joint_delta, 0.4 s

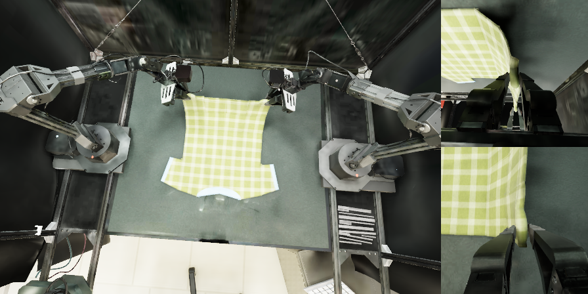R joints -45 -8 38 44 40 -77, 192 -149 138, -2 62 -79, 100 3 -1, 12. L joints 44 -8 37 -41 42 73, 195 146 139, -3 -62 -79, 100 -2 -2, 11. Camera -240 0 968, 28 1 -96, 7 -100 1

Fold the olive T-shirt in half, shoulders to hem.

R405706440649462249488 L602700445343458760489
